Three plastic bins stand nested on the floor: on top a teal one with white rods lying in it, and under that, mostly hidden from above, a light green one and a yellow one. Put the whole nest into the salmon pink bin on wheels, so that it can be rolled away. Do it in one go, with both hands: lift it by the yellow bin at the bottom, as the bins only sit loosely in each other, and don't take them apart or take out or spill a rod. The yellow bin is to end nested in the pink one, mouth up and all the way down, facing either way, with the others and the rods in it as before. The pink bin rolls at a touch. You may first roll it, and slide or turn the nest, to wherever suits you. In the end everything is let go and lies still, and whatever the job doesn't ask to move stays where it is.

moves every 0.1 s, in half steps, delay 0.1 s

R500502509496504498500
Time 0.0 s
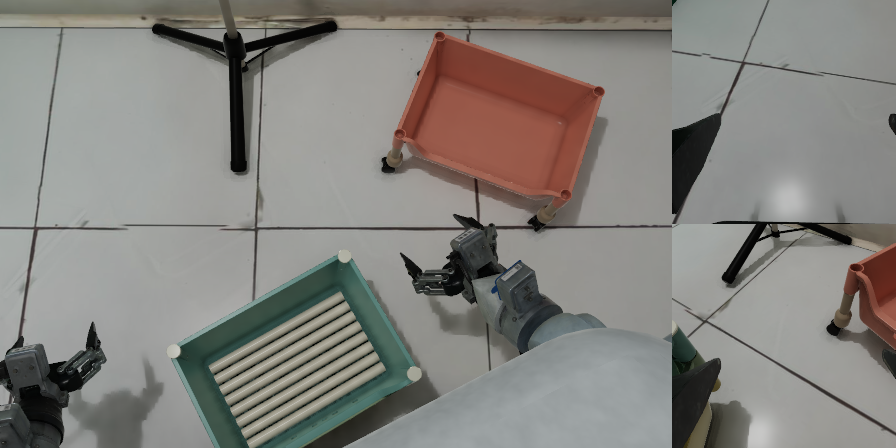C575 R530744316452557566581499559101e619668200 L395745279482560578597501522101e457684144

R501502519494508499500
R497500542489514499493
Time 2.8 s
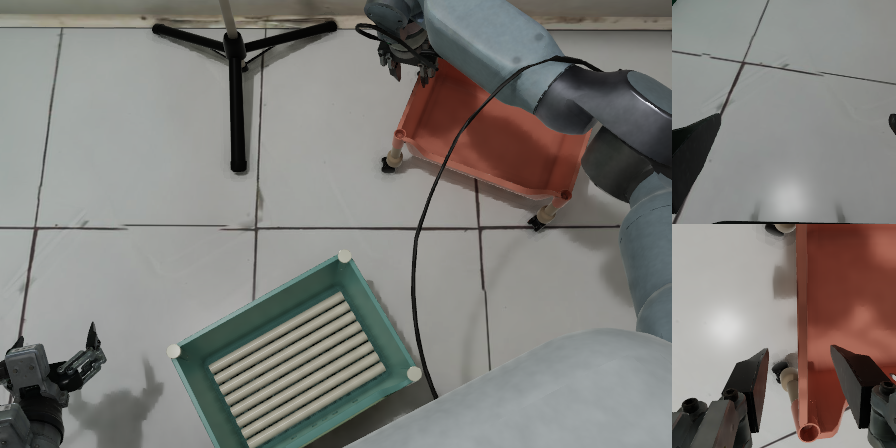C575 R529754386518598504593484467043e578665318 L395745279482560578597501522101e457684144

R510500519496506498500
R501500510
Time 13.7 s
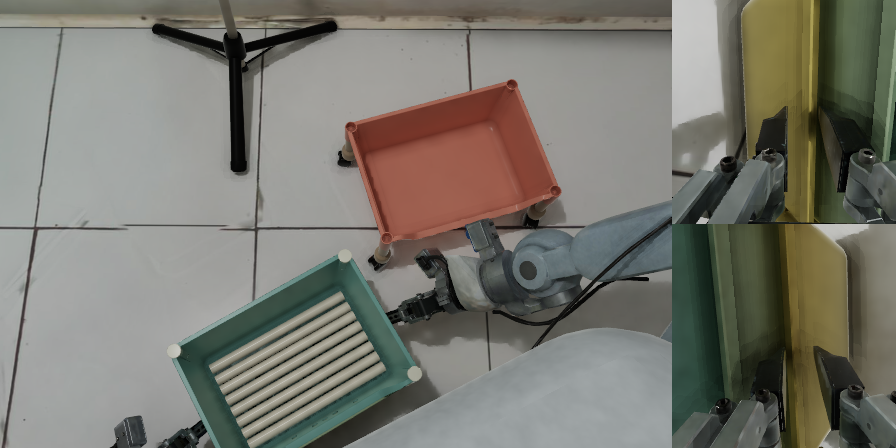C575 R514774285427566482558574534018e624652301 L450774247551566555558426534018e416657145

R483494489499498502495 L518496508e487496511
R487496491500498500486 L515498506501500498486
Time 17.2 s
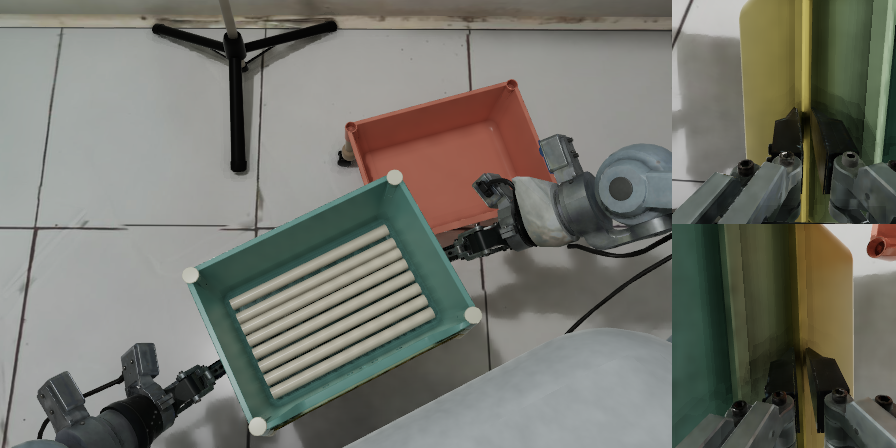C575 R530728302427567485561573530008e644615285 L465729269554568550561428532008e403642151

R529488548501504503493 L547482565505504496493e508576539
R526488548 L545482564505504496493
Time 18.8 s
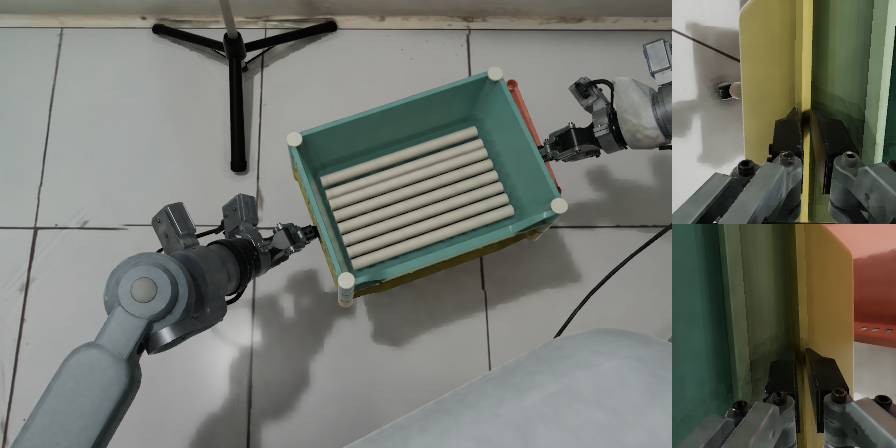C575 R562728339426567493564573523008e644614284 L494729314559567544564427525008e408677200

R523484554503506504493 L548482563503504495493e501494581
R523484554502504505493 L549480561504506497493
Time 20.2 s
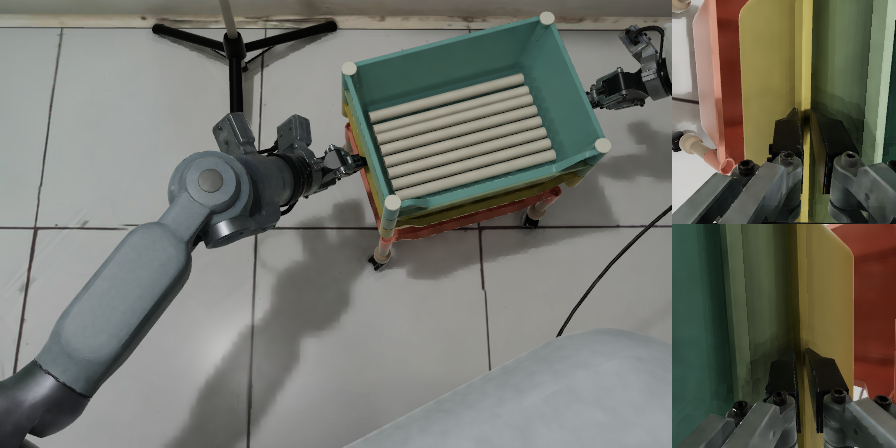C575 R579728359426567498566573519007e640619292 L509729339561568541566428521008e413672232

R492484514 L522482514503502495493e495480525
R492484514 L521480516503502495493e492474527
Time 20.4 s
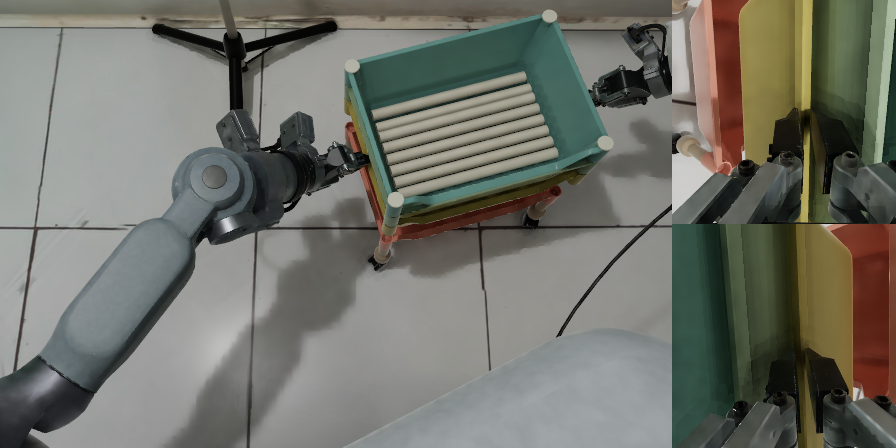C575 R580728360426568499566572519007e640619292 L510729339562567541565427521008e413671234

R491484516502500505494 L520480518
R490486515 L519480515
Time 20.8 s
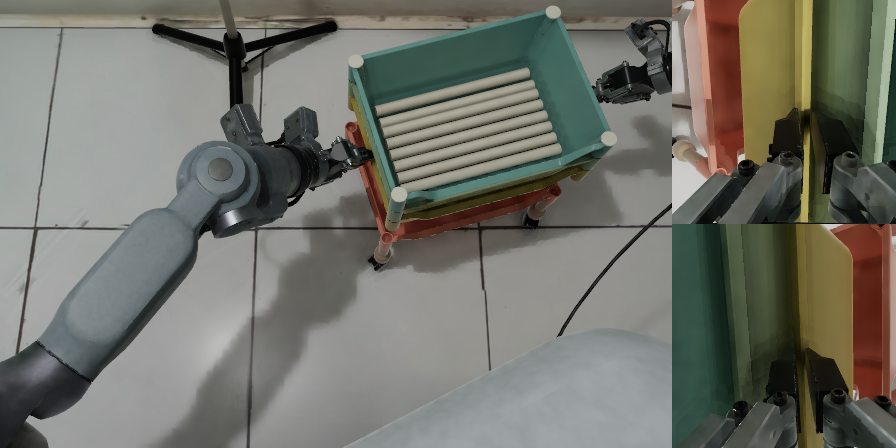C575 R581728361426567499566573519007e639619293 L510729341562567540566427521008e412669236

R485486506 L515480506e497490510
R485486506 L515480506
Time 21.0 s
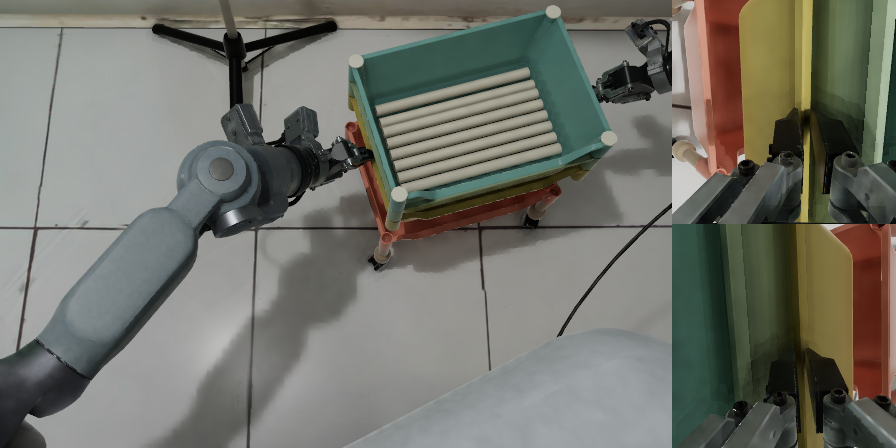C575 R581728361426568499566573519007e639619293 L510729341562567540566427521008e412668237

R484486505 L513482505
R485486506 L511484504
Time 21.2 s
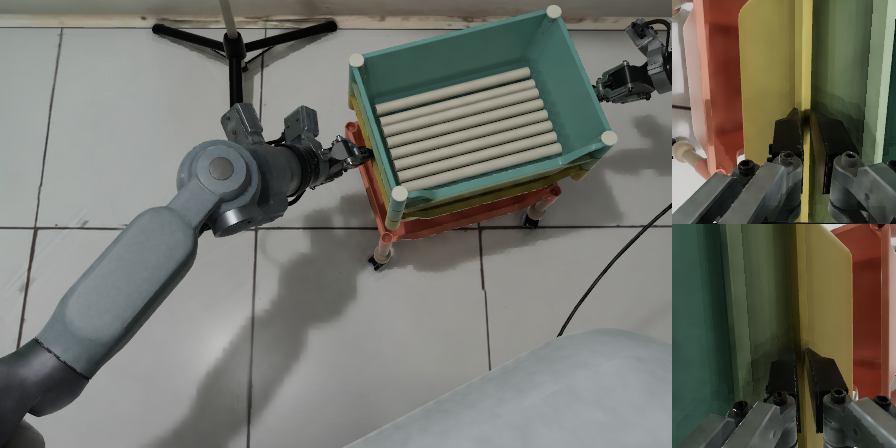C575 R581728361426567499566573519007e639619293 L510729341562567541565427520008e412668237

R485486506 L511484504
R484486505 L512484502
R484486505 L512484502
R486488504 L512486502
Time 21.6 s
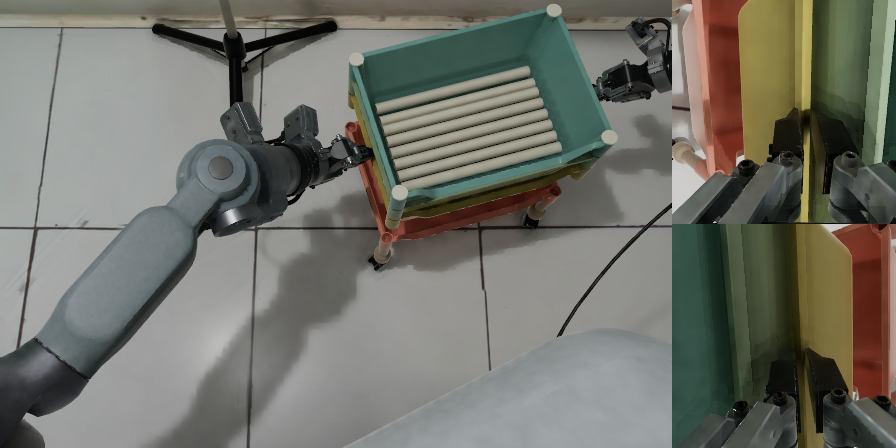C575 R581728361426567499566573519007e639619293 L510729341562567541565427520008e412668237

R487490502 L512486502
R486490501 L512488502
R486490501 L513488501
R486490501 L513488501
R486490501 L513488501
R486490501 L513488501
R486490501 L513488501
R486490501 L513488501
R486490501 L513488501
R484500505 L511498501
R483512506 L510506503
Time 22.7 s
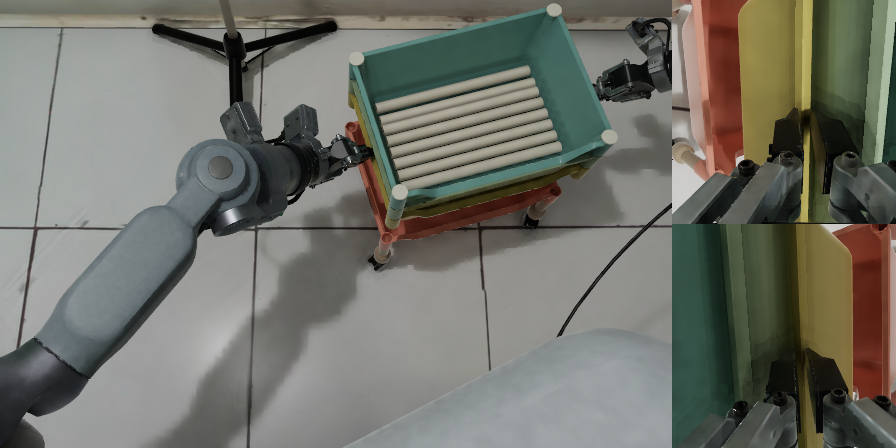C575 R581728362426567500566573519007e639619294 L510728342562567541565427520008e412668237

R483538506 L510534503
R485556506498498504494 L513556501
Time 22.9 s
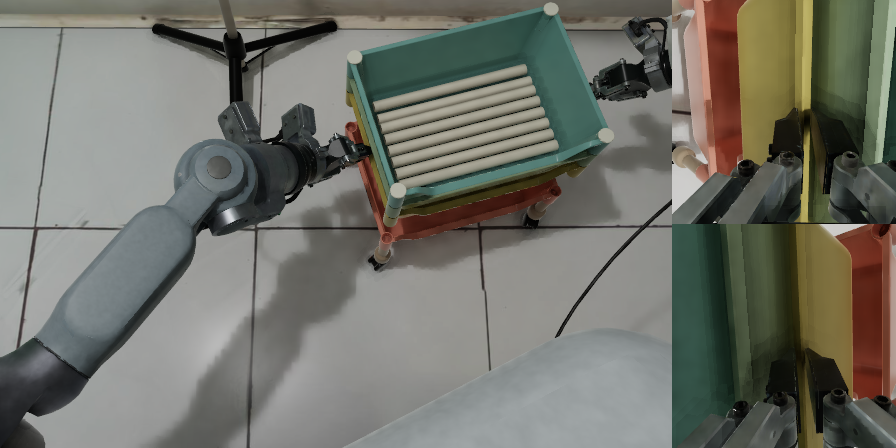C575 R580731363425567500565573520007e637621297 L509731343562566542565427520008e413669237

R488560500 L515562494e513506509
R489550499 L515552494e509502512
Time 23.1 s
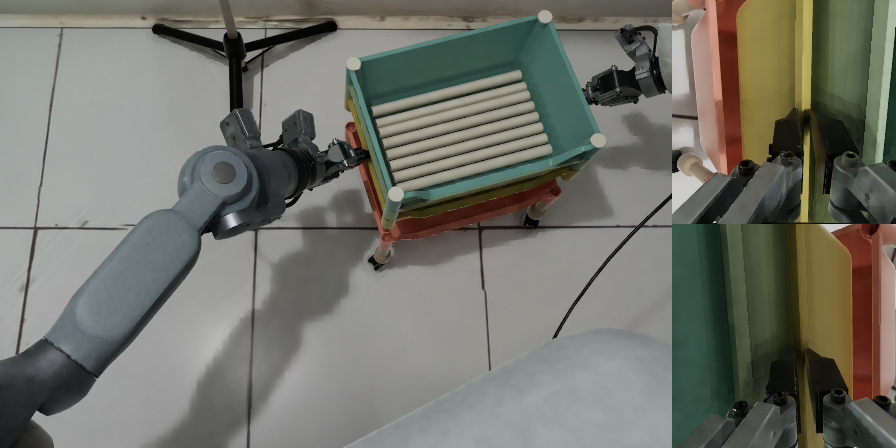C575 R580738364426567499565573520007e634624301 L509738343562566542565426520008e414670237

R489538499 L515538497
R488528500 L514528499
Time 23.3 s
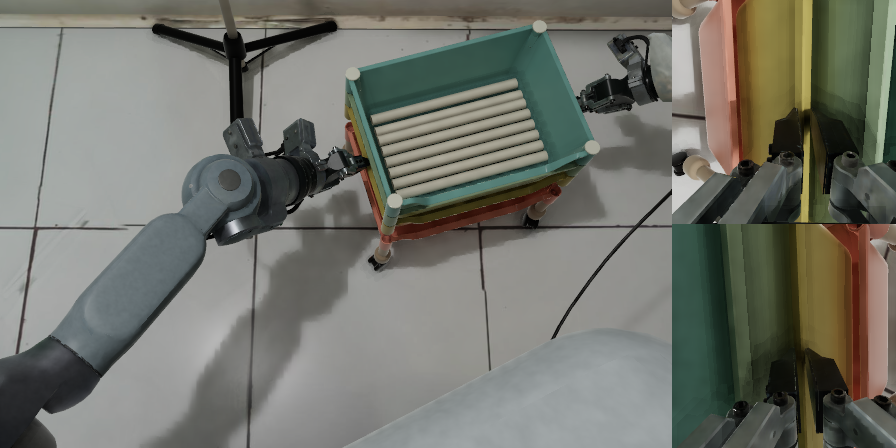C575 R580743364425567499565573520007e631626303 L509743343562566541565427520008e415670238

R488524498 L514524496
R488520498 L515520494
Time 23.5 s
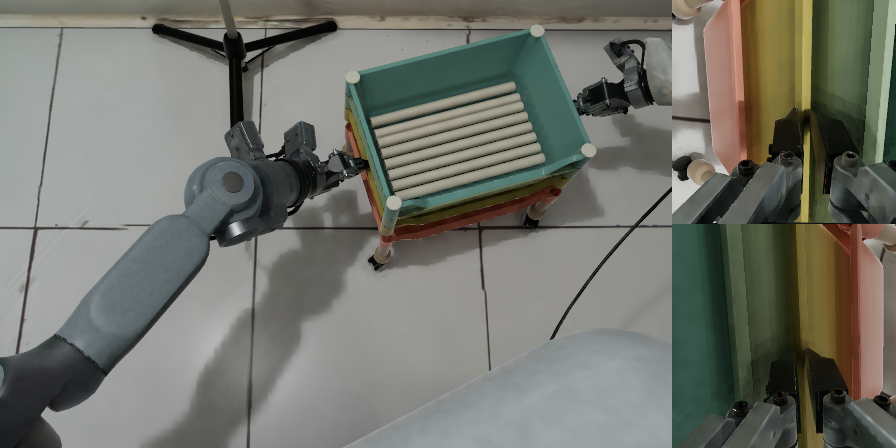C575 R580746364426567499565573520007e630628304 L509746343562566541565427520008e415671238

R488514498 L515516497
R489508499e484504516 L515508497e499490513
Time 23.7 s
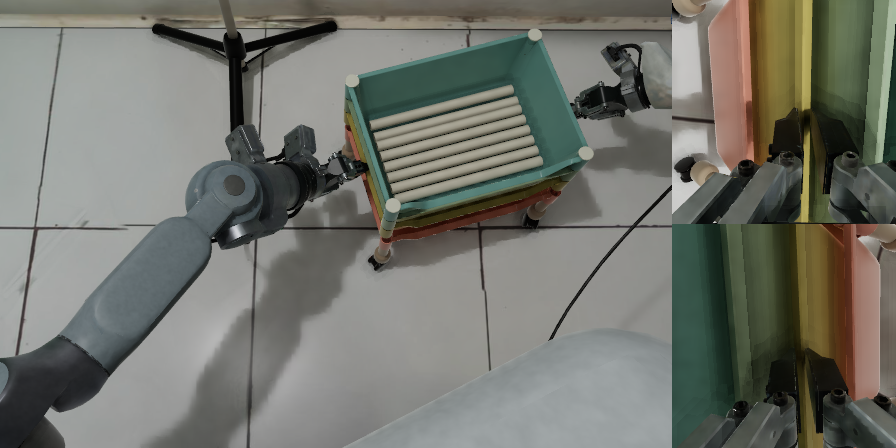C575 R580747364426567499565573519007e628629305 L509748343562566541565427520008e416671238

R491506500e484502516 L512506495e495486513
R490504501 L508506498
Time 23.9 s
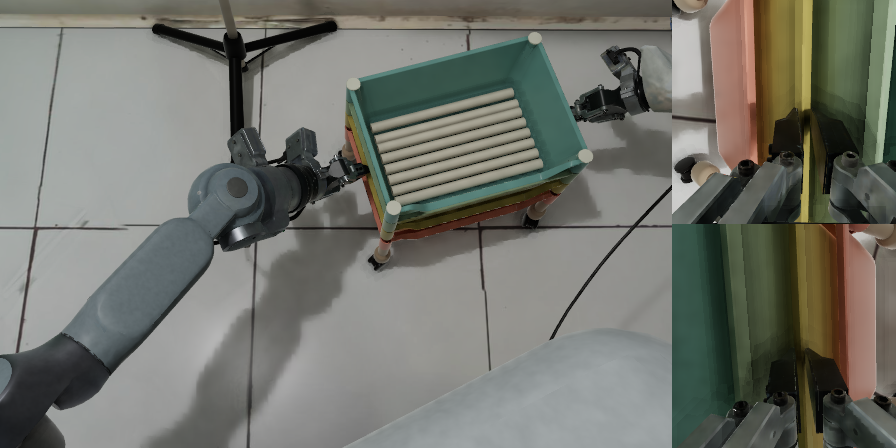C575 R580749363426567499565573519007e627630307 L510749343563566541565426520008e416671239

R491504504 L505508498
R495506502 L505510496
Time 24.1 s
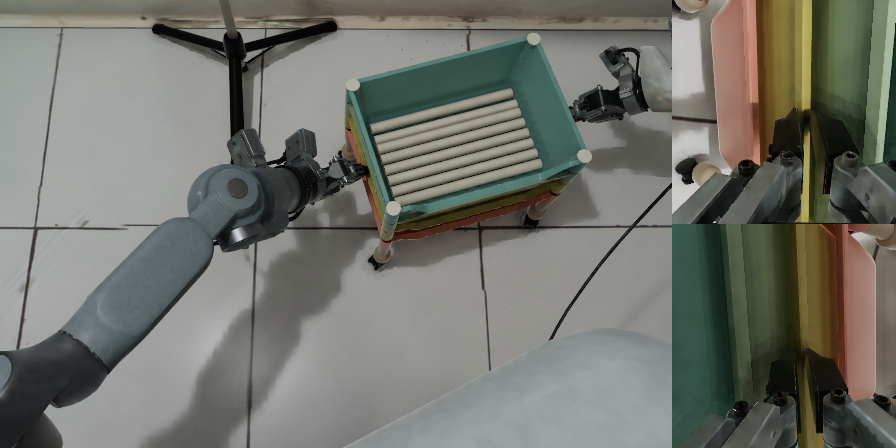C575 R580749364425566499565574519007e626630307 L509750343563566541564426520008e416670239

R496504500 L507506495
R496500500 L507504495
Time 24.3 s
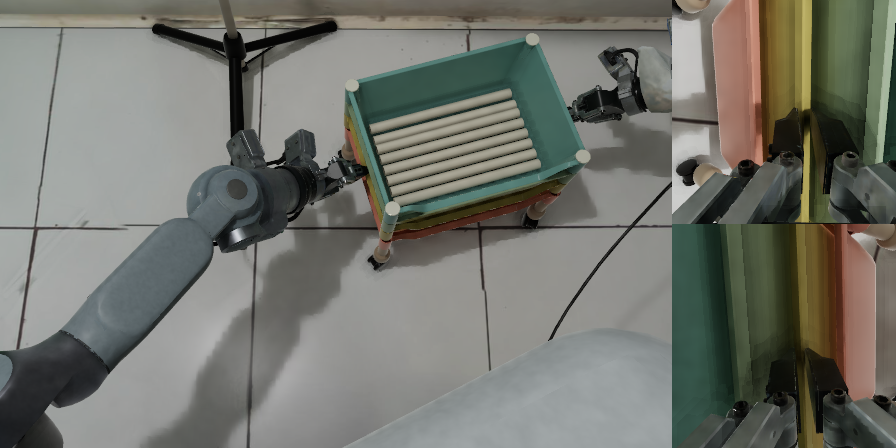C575 R580750364425566499565574520007e626631308 L509750343563566541564426520008e416670239

R496498500 L507502495
R496498500 L507502495
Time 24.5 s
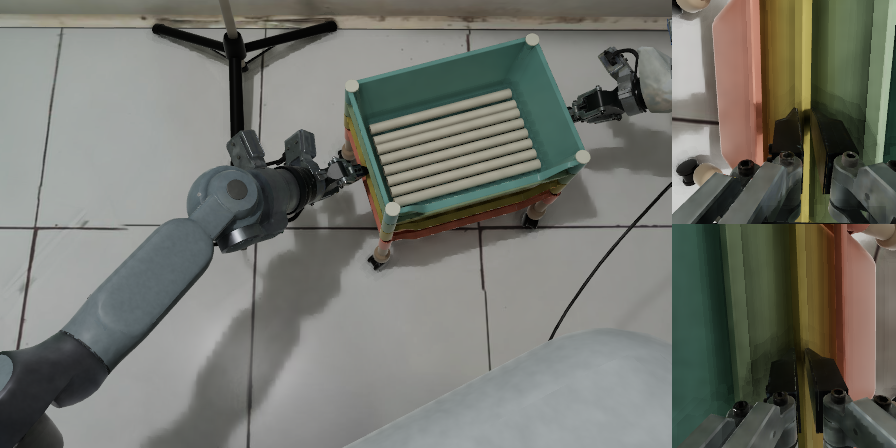C575 R580750364425566499565574520007e626631308 L509750343563566541564426520008e416670239

R496500500 L507502495
R496500500 L507502495
R496498500 L506500497
R496498500 L505500498
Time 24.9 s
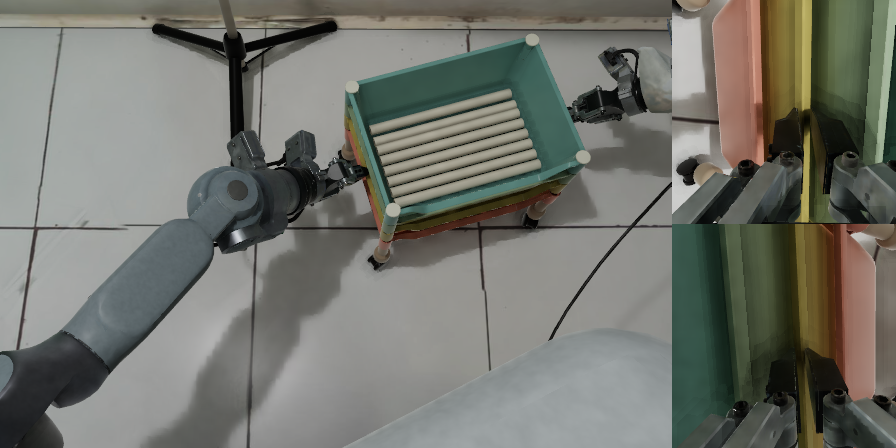C575 R580750364425566499565574519007e626631308 L510750343563566541564426520008e416670239

R496498500 L505500498
R496498500 L505498498
R496498500 L505498498
R496498500 L505498498
R496498500 L505498498
R496498500 L505498498
R496498500 L505498498
R496498500 L505498498
R496498500 L505498498
R502498501500498500514 L499498497500500500514
R508496502500498500512 L492496493500500500511
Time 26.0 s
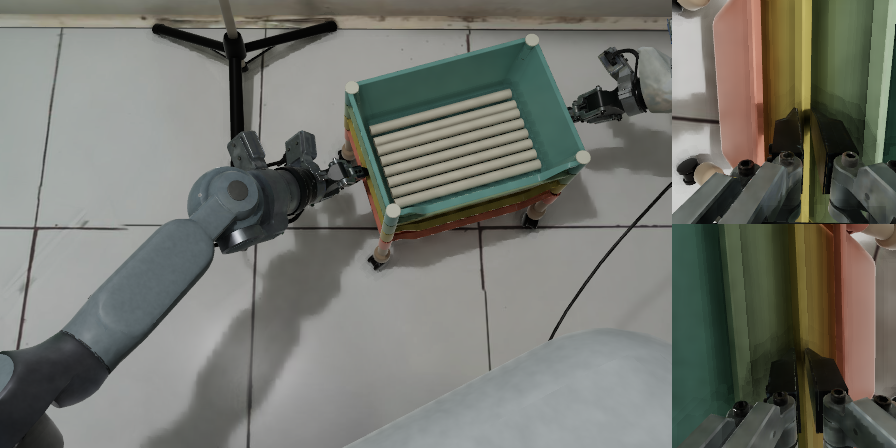C575 R580750364425566498564574520009e626631308 L510750342563566541564426520010e415670239

R516492504500500500513 L484492491500500500513
R517490502499500502508 L478488490500500500508
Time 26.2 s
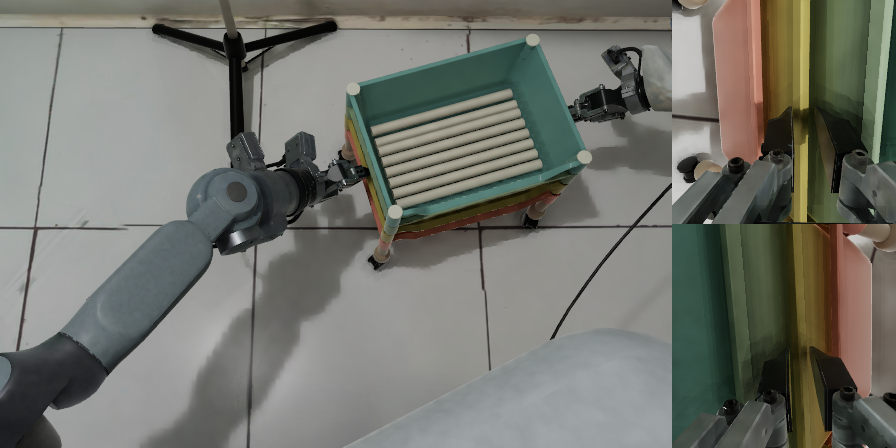C575 R581749364425566499564574520017e626631308 L509750341564566541564426519017e415670238

R533480502500500500515 L467476486500498500515
R547474501499500497512 L455468482499498502512e459466480
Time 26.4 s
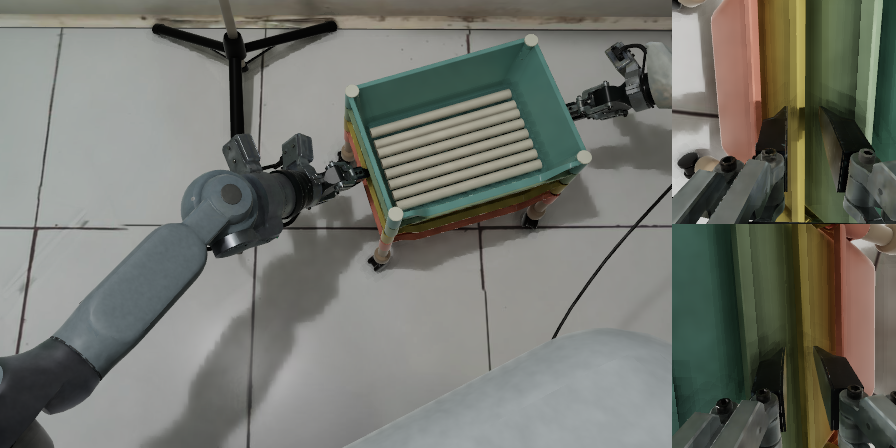C575 R582747364423564498562575520024e626631308 L508746340565564541563425519024e412668237

R560456503500502496520 L444460478500498504519e452458476
R569448504501502494514 L435458473499498506514
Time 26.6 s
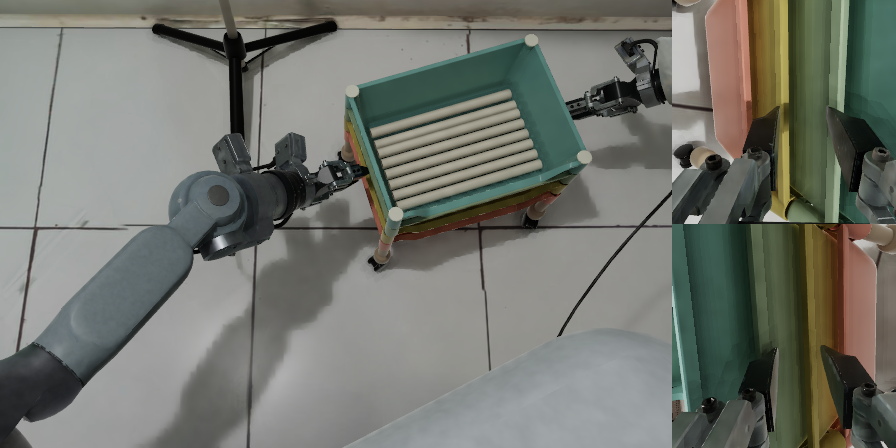C575 R586742364423564498562576520035e628628306 L505740338565563541562424518035e408665234

R560454503500502496515 L443468475497498505515
R547468501500502496509 L452472483499498506509
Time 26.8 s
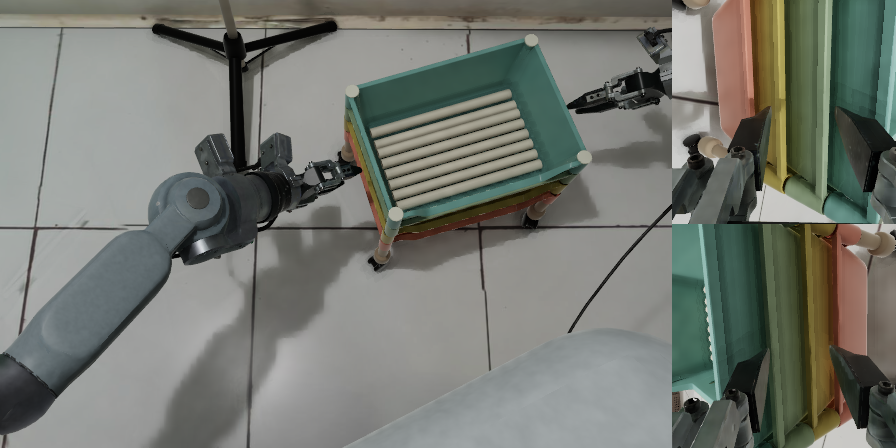C575 R591736365423564498562576520045e630626304 L501736335565564541562424519045e404662231

R532488500500500496505 L464492491499498506505
R523502496 L472508496
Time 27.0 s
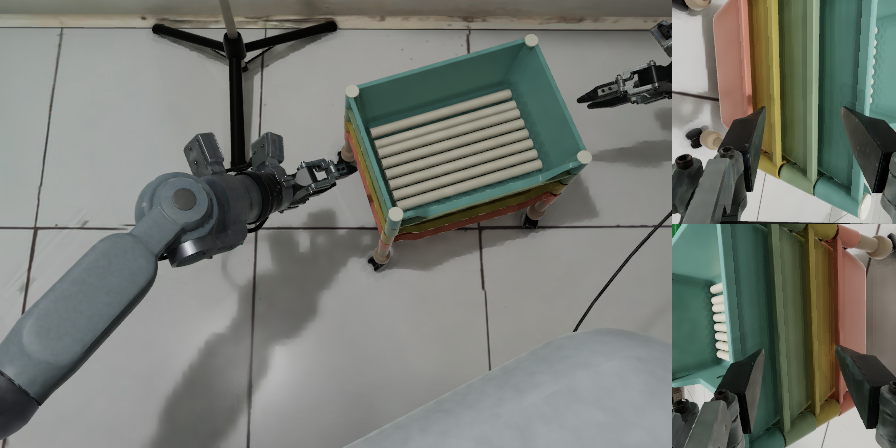C575 R593733365423564498562576520049e631625303 L499733334565564541563424518049e403660230

R515510497 L478516499
R518510496 L477516501497496505500
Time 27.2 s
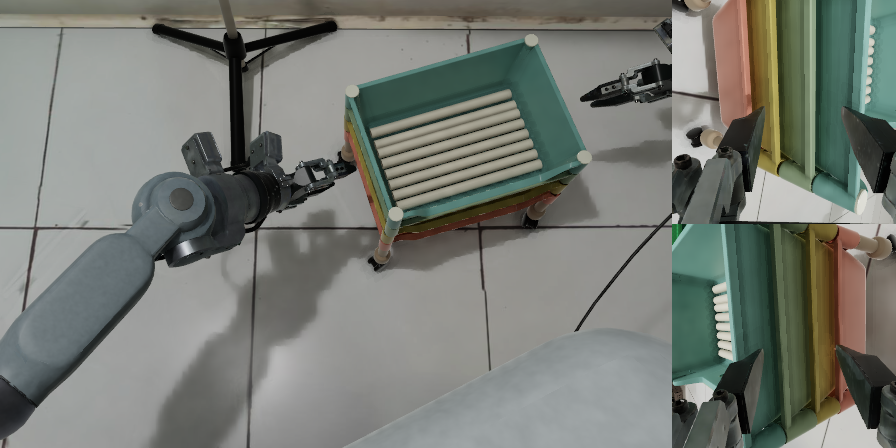C575 R593733365423564498562576520049e631624303 L500732334565564541563424518049e402660230

R518510496 L475516500497496505500
R518510496 L475516500499498506500
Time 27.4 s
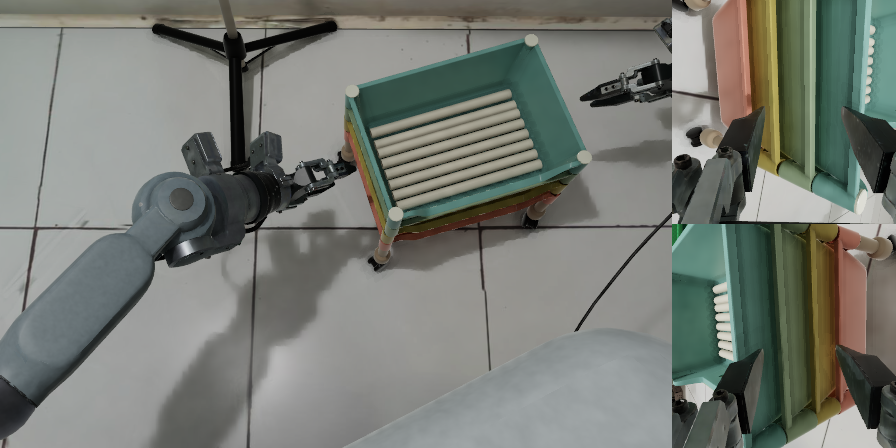C575 R594733365423564498562575520049e631624303 L499733334565564541563425519049e402660230

R513508498 L481512501
R508504498 L488508500
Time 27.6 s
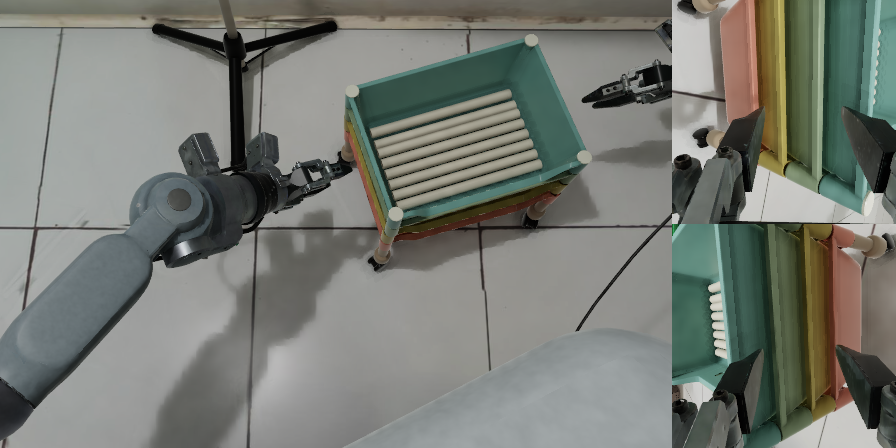C575 R594734365424565498563575520049e631625303 L497734334564565541564425519049e402660230

R505502498 L494506499
L496504498
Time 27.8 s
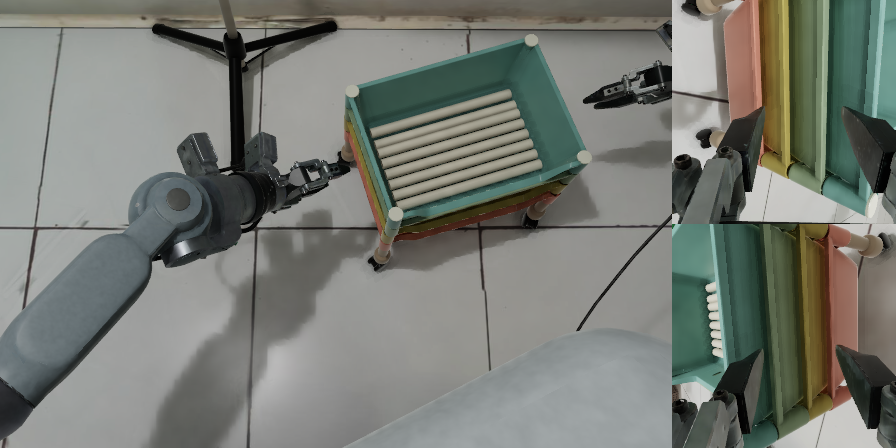C575 R595734365424565498564574520049e631624303 L497734334564565541564426519049e402660229

L498502499
hold
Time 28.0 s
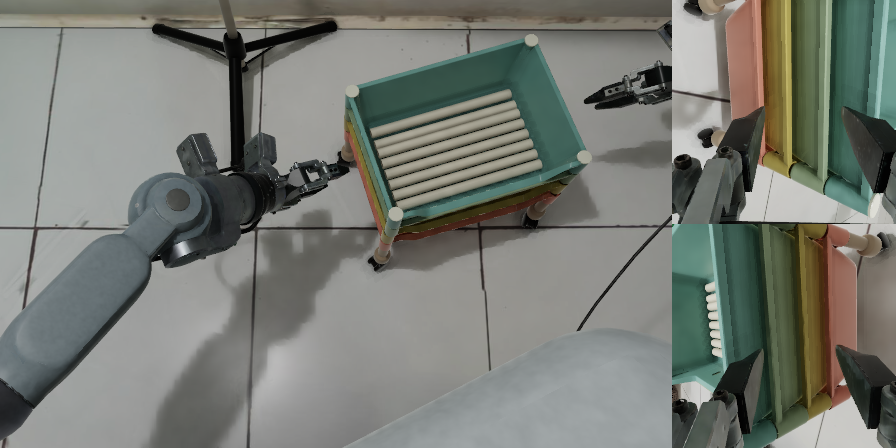C575 R595734365424565498564574520049e631624303 L497734334563566541564426519050e402660229

hold
hold
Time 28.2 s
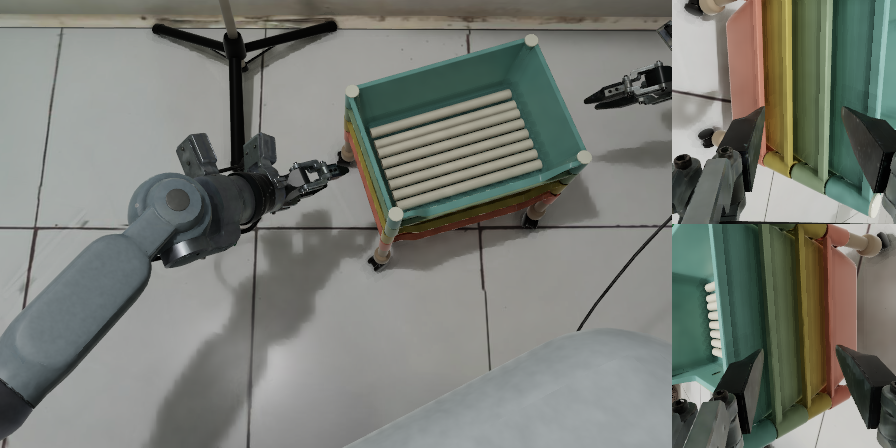C575 R595734365424565498564574520049e631624303 L497734334563566541564426519050e402660229

hold
hold
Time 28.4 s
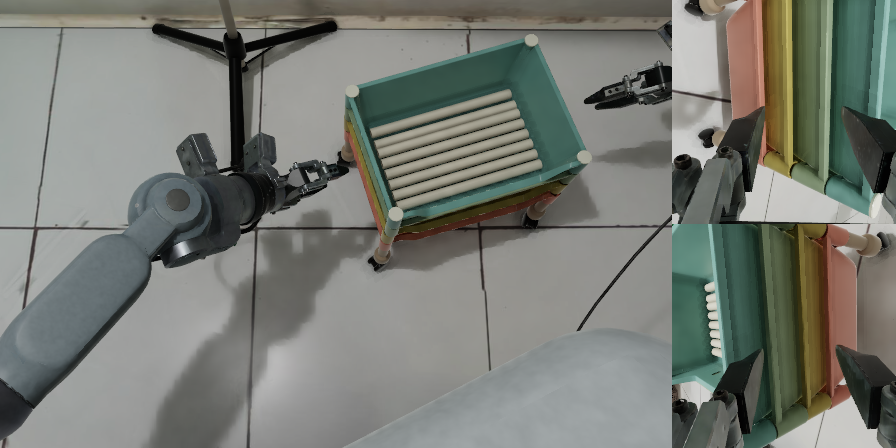C575 R595734365424565498564574520049e631624303 L497734334563566541564426519050e402660229

hold
hold
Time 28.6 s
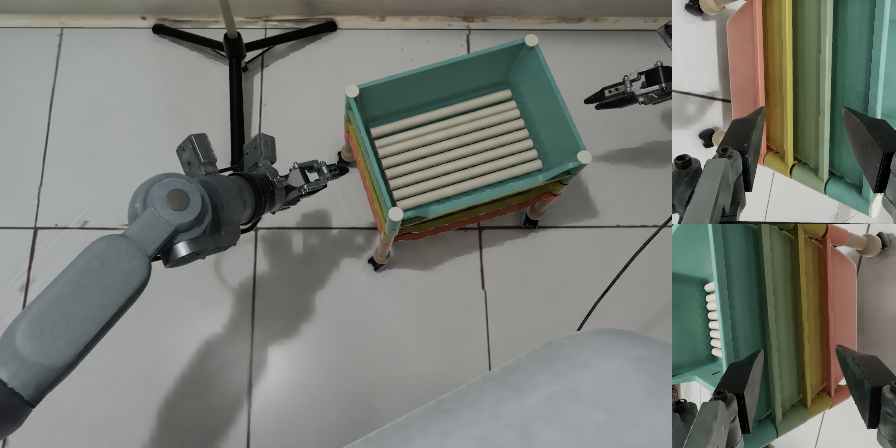C575 R595734365424565498564574520049e631624303 L497734334563566541564426519050e402660229

hold
hold
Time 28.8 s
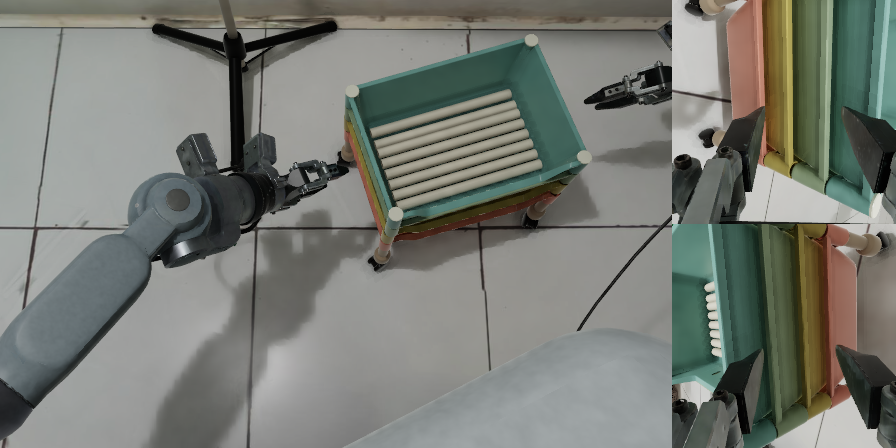C575 R595734365424565498564574520049e631624303 L497734334563566541564426519050e402660229

hold
hold
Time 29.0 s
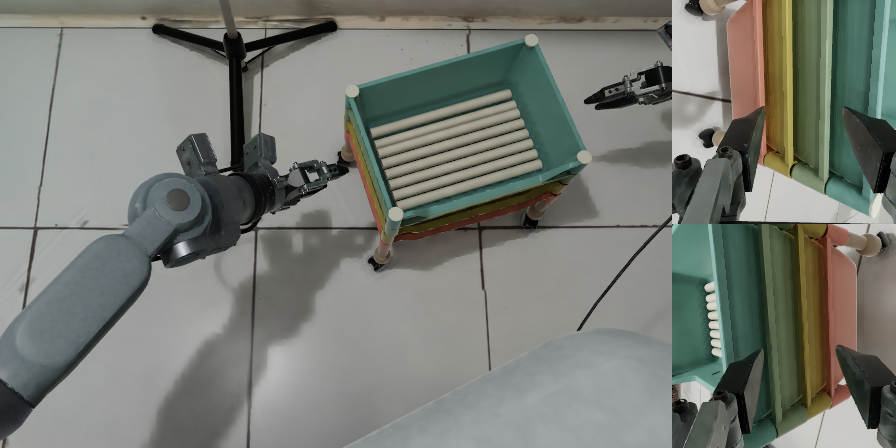C575 R595734365424565498564574520049e631624303 L497734334563566541564426519050e402660229

done
